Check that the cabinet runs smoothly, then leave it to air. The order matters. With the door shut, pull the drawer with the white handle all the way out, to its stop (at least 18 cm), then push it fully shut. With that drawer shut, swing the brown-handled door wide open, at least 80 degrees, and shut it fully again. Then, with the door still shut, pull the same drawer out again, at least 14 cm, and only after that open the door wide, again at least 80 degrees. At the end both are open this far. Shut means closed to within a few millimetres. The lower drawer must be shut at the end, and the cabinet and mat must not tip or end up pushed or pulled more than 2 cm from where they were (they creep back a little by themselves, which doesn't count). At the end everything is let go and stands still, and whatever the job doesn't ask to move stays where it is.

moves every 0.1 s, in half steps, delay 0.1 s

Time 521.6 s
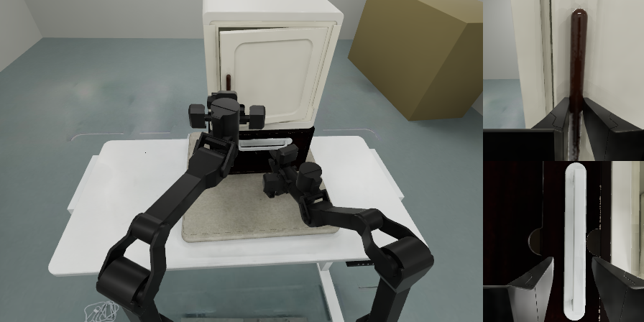C545 R528644405455502589499400502034 L495594407500501600600500500010

R504504474 L512502471500506500491
R502502476 L512502475
R504502476 L509500483500506500540
R504504474 L505498490500506500540
R502504472 L499500490500508502540
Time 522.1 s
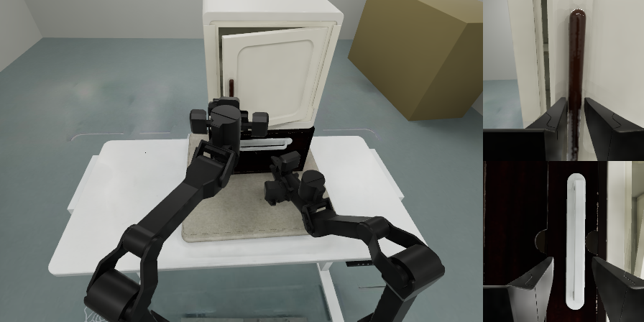C545 R529644399455502589499400502034 L497594401504501600600500496026

R502504474 L491500485500510502540
R502504474 L487502487500516500524
R504504474 L486500493500520500513
R504504472 L490500501500522502500
R504504472 L495498508500524502500
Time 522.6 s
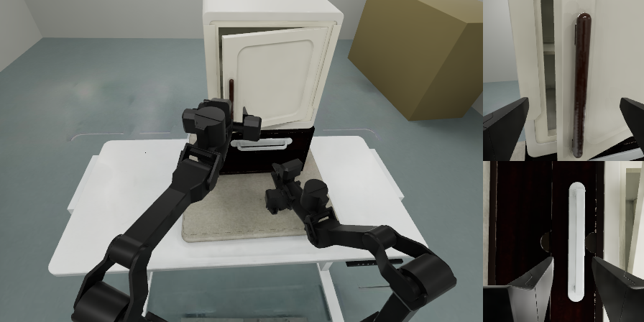C545 R529645392455502589499400502034 L495594399517501599599501483080

R504504474 L501500514500526502500
R504504474 L507500519502526500500
R502502474 L512500523502524500500
R504502474 L516500525500522502500
R501502484 L509500515500512502500
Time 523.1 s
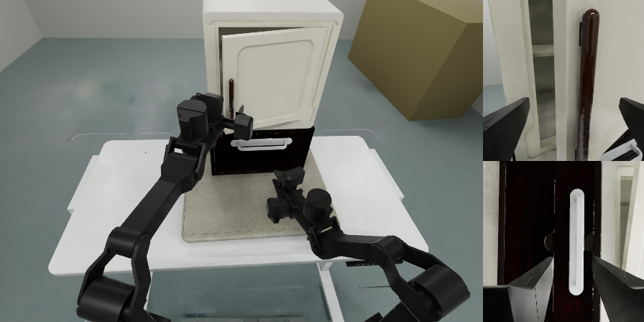C545 R530646385455502589499400502034 L496594403537500593593501463079

R501502482 L513498513500508500500
R503502478 L517502517500510500500
R503504484 L513500513500508500500
R501502484 L518500497
R502502478 L521498489
